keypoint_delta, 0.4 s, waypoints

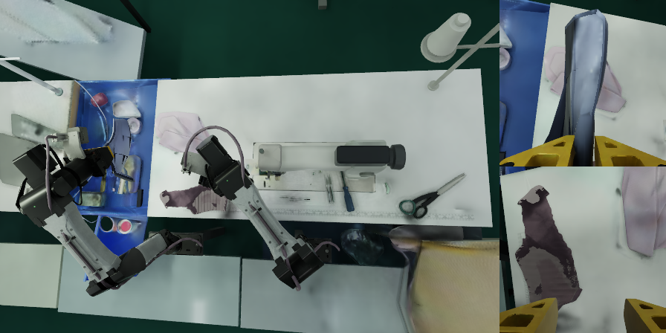R -267 917 117, -60 79 11, 23 5 97, 36. L -517 787 163, 17 75 64, 97 -24 2, 9. Camera 1151, -14 98 14, 99 14 0

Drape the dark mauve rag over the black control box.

R466566496505497475485498468 L508480489498487513515481517
